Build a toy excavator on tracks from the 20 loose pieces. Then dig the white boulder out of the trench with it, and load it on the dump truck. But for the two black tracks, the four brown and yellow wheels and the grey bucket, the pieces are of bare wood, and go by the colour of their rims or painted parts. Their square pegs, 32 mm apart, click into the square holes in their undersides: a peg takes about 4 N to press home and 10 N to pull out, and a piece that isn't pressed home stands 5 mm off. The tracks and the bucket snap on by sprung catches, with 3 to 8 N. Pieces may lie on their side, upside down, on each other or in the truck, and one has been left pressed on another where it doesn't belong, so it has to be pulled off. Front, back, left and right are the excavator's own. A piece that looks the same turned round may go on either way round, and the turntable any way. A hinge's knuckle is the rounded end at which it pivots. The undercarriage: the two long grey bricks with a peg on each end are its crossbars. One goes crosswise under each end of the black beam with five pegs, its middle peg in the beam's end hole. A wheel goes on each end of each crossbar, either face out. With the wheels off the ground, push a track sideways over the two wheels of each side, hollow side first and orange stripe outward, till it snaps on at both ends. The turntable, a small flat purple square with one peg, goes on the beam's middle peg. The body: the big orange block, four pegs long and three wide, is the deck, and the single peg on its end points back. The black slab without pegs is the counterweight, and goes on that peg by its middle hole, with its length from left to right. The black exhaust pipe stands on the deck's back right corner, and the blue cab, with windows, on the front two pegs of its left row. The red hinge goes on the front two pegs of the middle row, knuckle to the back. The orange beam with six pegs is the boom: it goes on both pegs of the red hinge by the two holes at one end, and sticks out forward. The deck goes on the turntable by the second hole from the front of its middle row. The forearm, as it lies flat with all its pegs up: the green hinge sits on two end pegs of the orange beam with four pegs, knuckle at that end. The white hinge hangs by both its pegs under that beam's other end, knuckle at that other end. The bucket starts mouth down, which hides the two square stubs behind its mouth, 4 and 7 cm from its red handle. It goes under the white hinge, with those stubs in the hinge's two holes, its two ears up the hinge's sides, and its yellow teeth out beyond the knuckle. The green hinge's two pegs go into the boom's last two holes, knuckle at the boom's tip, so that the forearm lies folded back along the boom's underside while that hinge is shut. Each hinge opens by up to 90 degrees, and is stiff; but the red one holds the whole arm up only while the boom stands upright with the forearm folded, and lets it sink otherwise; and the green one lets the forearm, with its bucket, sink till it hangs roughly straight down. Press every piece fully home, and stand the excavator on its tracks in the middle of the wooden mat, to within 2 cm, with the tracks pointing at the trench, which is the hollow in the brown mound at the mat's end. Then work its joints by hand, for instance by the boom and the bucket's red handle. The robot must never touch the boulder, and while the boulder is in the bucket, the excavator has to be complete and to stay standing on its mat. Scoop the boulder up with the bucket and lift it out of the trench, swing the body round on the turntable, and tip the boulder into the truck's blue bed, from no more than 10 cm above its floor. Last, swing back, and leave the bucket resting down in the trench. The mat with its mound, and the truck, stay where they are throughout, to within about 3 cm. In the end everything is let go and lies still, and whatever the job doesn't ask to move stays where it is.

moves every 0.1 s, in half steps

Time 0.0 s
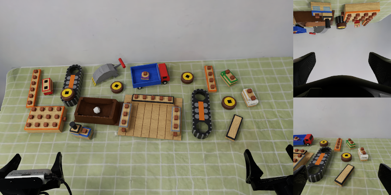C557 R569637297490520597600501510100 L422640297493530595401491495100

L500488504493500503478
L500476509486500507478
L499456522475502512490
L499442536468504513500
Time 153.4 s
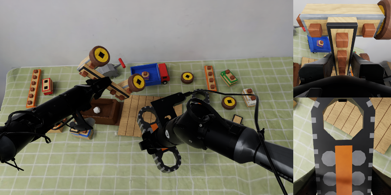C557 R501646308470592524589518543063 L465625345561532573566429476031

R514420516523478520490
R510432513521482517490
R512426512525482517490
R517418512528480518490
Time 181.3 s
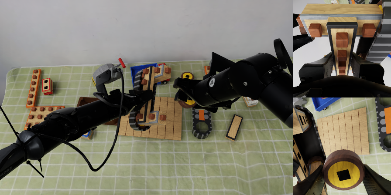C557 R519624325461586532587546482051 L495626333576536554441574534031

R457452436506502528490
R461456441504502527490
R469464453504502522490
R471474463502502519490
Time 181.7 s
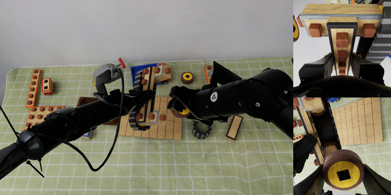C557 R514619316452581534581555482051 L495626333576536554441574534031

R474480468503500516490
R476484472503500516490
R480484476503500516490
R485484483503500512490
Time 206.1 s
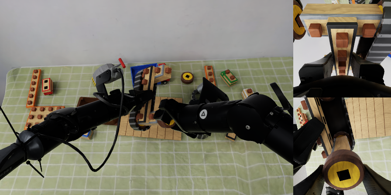C557 R505624312442573535573566483051 L495626333576535554442574534031

R494510507
R494508505
R494508505
R494508505
R495506504
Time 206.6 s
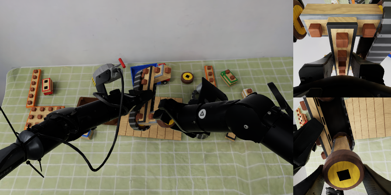C557 R505624313442573535573566483051 L495626333576535554441574534031

R497504504
hold
hold
hold
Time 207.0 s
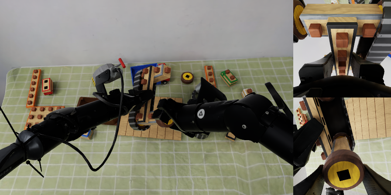C557 R504625313442573535573566483051 L495626333576535555441574534031

hold
R496504502499498498490 L503496496501502497490
R495506503 L506494495
R492506502 L512484492500504491490
R493506503498498501490 L517474490500506487490
R495504504 L519474489500506487490
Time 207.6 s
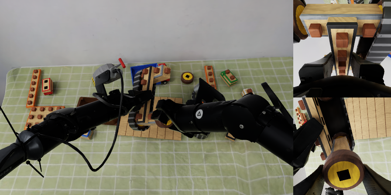C557 R504626313442574534573566483051 L495627333576535555441573535031

R495506503 L523468487500508487490
R495508503 L525464486501508484490
R495508503497498499490 L527458483500508482490
R495510503 L529454482502510481490
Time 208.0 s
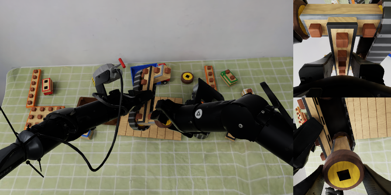C557 R503626313441574534573566483051 L495626333577535554442573535031

R495510503 L531452481502510481490
R496512502 L533448480501510479490
R496512502 L533448480501510479490
R496510502 L531450481502510481490
R496510502 L531450481502510481490
R496512502 L533450480501510479490
R496510502 L533450480501510479490
R496510502 L531450481502510481490
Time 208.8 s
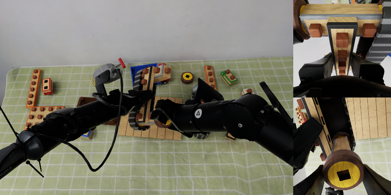C557 R503626313441574534573566484051 L495626333577535554442574535031

R496510502 L531452481502510481490
R496512502 L531452481502510481490
R496512502 L531452481502510481490
R496512500 L531452481502510481490
R496508502 L524466485500508487490
R496506502 L516476488499506489490
R498504501 L514482491498504492490
R497502499 L512488492499504494490
R497502499499500498490 L508492494497502495490
R497500499 L507496497498502496490
L507496497
R503496501 L504498498497500499490
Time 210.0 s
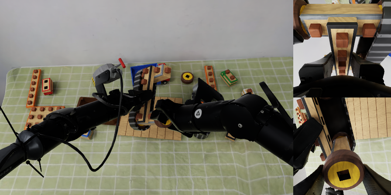C557 R503626313441574534573566483051 L495626333577534554442574535031

R505492497 L502500499
R507488497 L498504501499498503490
R505488496
R505488496
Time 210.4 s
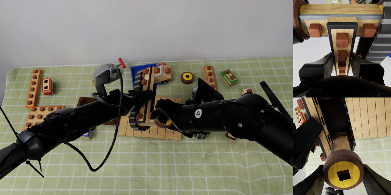C557 R503626313442574534573566483051 L495626333577535554442574534031

R505488496 L499502503
R503488496 L499502503
R503488496 L497502504
R504488498 L497502504
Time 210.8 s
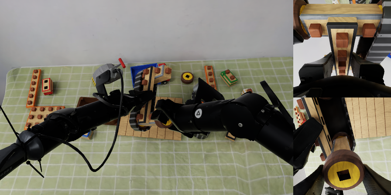C557 R504626313442575533574565482051 L495626333577535554442574534031

R504490498 L497502504
R501490497 L497502504
R501492497 L495504504
R499494498 L495504503
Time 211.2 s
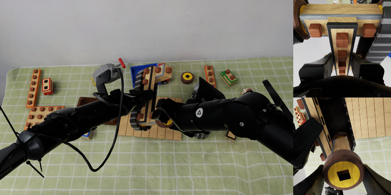C557 R504625313442575533574565482051 L496626333577534554443575534031

R499496498 L495506503
L495506503
L495506503
L495506503
L495506503
L496506502
L496506502
L496506502
L496506502
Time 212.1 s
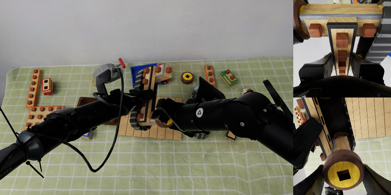C557 R504625313442575533574565483051 L496625333577534554443574535031

L498506501
L498506501
L498504501
L498504501
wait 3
R500498500501500502516
R500498500501500502516
R500500500501500502511
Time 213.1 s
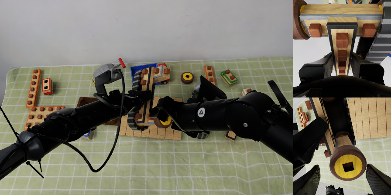C557 R504623313441573534573566485065 L494628334575537555439572534031

R498512501 L509490496497502493490
R499512503 L511486495498504492490
R501512502 L511486495498504492490
R511498495 L509486496499502494490
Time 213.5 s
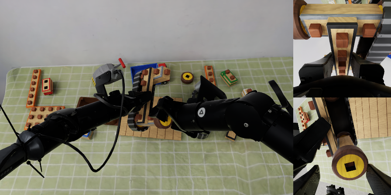C557 R504623313441573534573567485066 L494628333575537555440572534031

R522484490 L507488497
R526456499503500496500 L506490499
R526432508508498498500 L504490500
R509410538518496500513 L503492501
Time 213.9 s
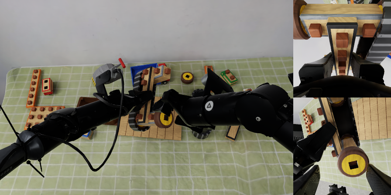C557 R506615314440571536572568486069 L495627333576536554441574534031

R495404564526496499513 L500496500
R486406584531496496506
R485418595532496494500
R493446594528496489500
